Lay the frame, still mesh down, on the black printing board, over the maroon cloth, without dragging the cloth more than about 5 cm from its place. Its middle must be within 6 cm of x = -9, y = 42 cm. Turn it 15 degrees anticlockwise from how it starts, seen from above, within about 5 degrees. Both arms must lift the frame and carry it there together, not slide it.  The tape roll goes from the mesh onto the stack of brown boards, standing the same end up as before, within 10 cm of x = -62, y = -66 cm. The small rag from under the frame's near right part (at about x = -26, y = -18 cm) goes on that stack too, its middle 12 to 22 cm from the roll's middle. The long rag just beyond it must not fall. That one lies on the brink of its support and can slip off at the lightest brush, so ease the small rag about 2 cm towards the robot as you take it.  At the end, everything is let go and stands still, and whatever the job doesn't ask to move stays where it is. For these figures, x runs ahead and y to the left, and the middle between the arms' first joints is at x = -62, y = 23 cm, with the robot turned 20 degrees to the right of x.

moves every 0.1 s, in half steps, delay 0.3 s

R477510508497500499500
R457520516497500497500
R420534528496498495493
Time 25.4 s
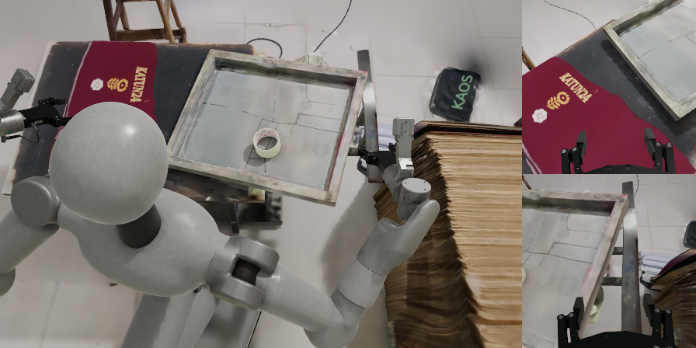C567 R577744370496560580600500505071e542745260 L363741399556558560572501431071e333735289

R401544534493498494493e471530508
R384550539491498495490e467534514
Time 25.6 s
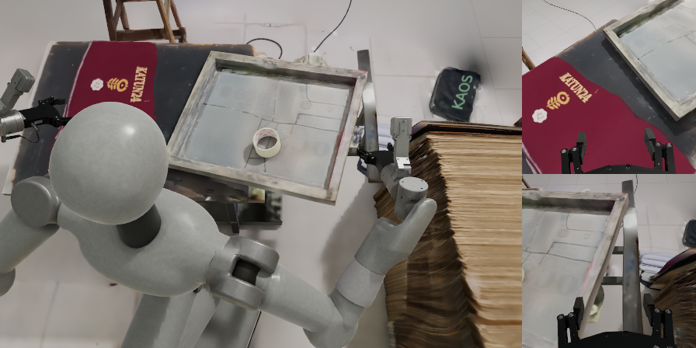C567 R574745372497561579600499505071e540747261 L363741399556558560572501431071e333735289

R380552540491498493494
R376548545493496494491
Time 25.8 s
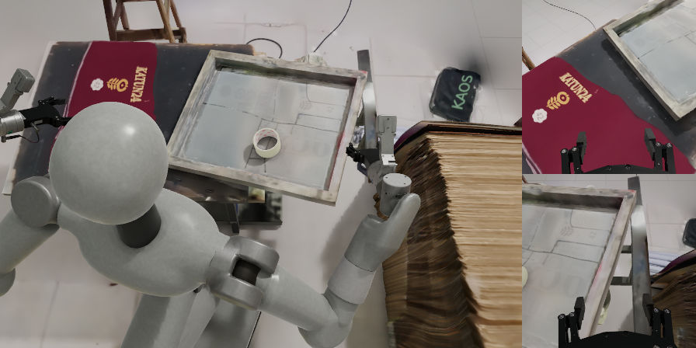C567 R568748374499562578600497504067e538749261 L363741399556558560572501431071e333735289

R378550541489498494494
R379562537485500489491e558452519
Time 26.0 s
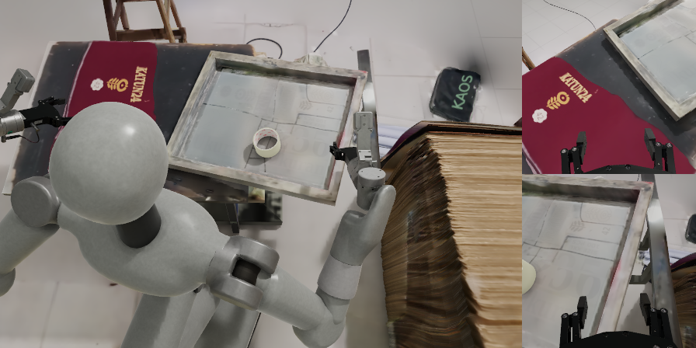C567 R554755379501565576600494505060e536752262 L363741399556558560572501431071e333735289

R361570540484500487494e540476553
R353570543484500487492e518498577
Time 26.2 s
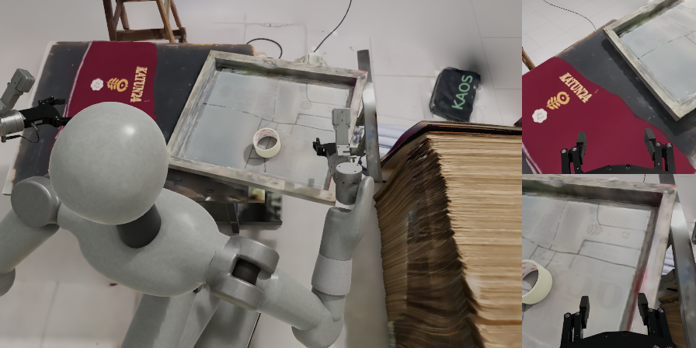C567 R544758383500565576600494505055e537750262 L363741399556558560572501431071e333735289

R354564545486498488495e498518597
R377546542492496491494e484524590
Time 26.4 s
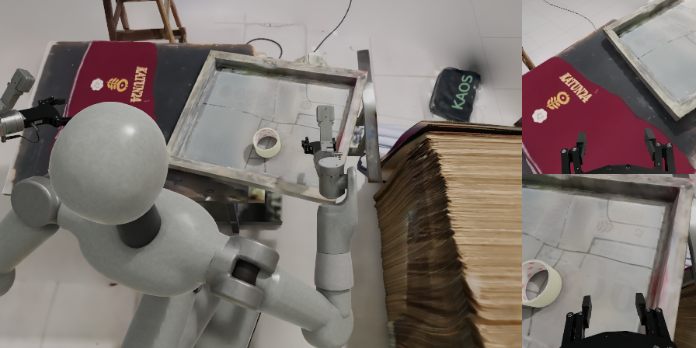C567 R535763386502568573600492505050e541748265 L363741399556558560572501431071e333735289

R407526536495496493500e477524573
R457506521
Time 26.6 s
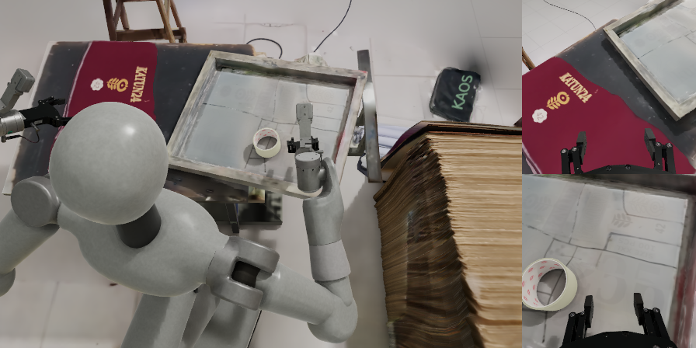C567 R523770390506572569599488505046e541749272 L363741399556558560572501431071e333735289

R484498509
hold
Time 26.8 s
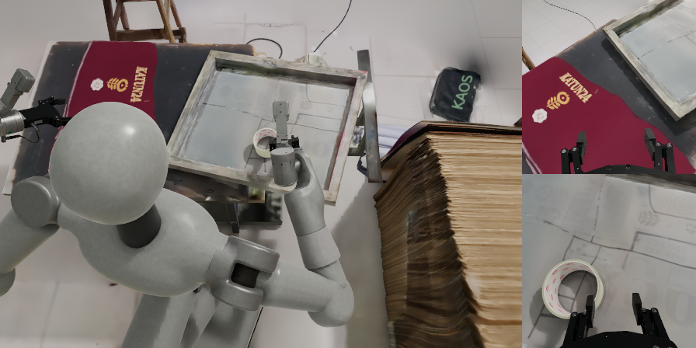C567 R513774393507573568599485506043e539751278 L363741399556558560572501431071e333735289

hold
hold
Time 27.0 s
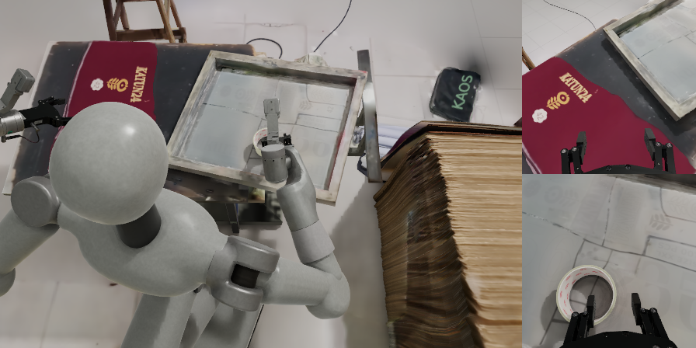C567 R511773394506573568599485507043e538752281 L363741399556558560572501431071e333735289

R502514514
R505526526
R507536525e528472514
R509538522e533466512
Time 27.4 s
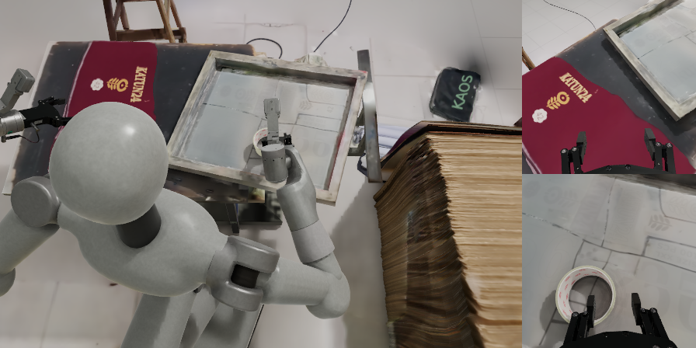C567 R511774395506573568599485507043e538751281 L363741399556558560572501431071e333735289

R516538513
R513536505
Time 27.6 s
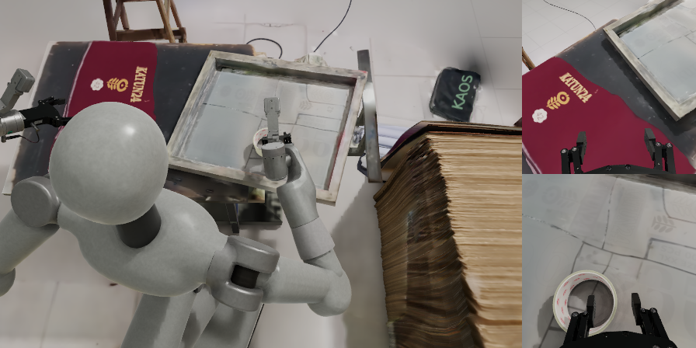C567 R510778398505573568599486507043e540749283 L363741399556558560572501431071e333735289

R506522499500500500460
R506510498500500500460e510490498
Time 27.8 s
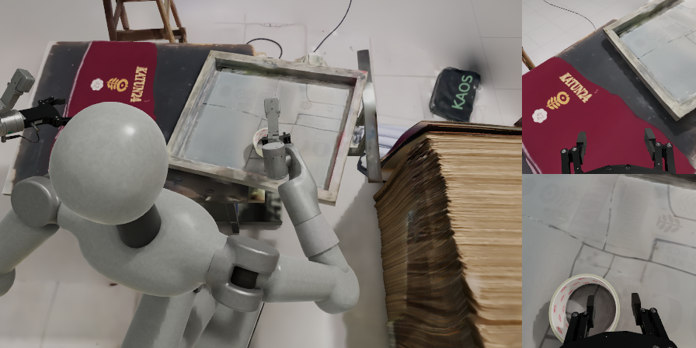C567 R512782399506573568599485507043e542747283 L363741399556558560572501431071e333735289

R504504498500500500470e509490501
R506502499499500498490
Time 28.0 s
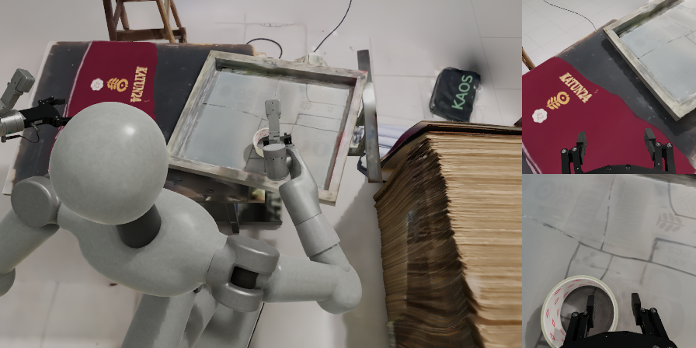C567 R512784400506573568599485507031e543747283 L363741399556558560572501431071e333735289

R504500500499500498494
R504500500500502500494
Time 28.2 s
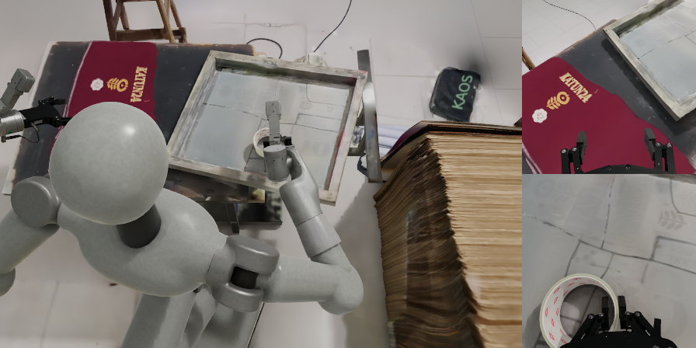C567 R512785399506573568599486507007e544746283 L363741399556558560572501431071e333735289

R504500498500502500494
R502472499
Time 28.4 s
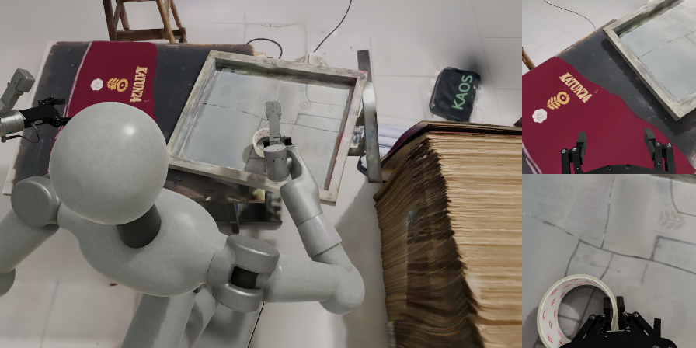C567 R512785400506573568599485507007e544746283 L363741399556558560572501431071e333735289

R500446500
R497426503
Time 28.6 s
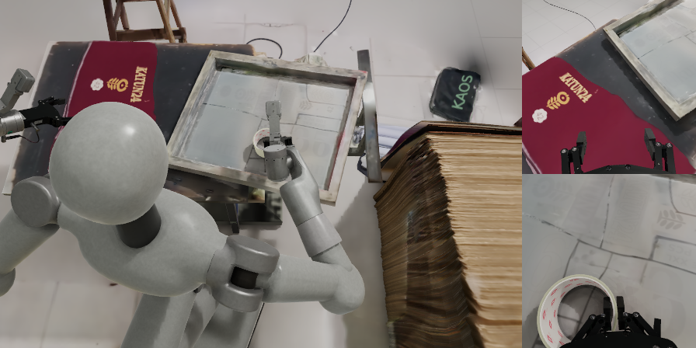C567 R512785400506573568599485507007e544746283 L363741399556558560572501431071e333735289

R494422507e517476525
R494450507e519474518
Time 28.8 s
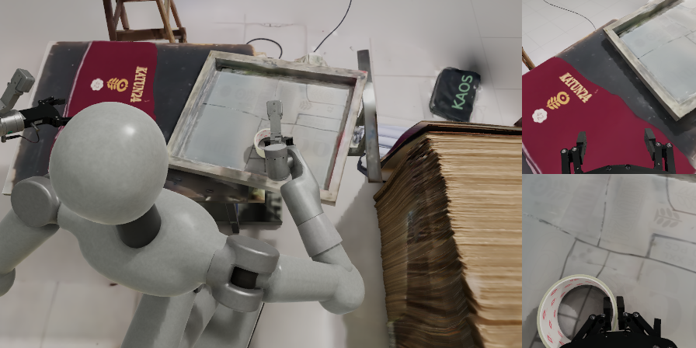C567 R513781399507574567599485506007e544746284 L363741399556558560572501431071e333735289

R505474507
R498494501
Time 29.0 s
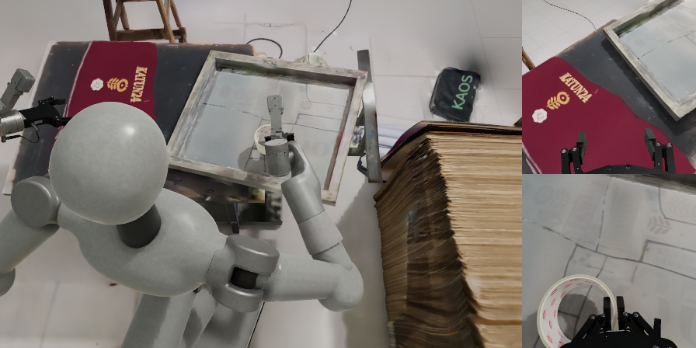C567 R512774399506574567599487507007e545744286 L363741399556558560572501431071e333735289

R496496500
R496498500
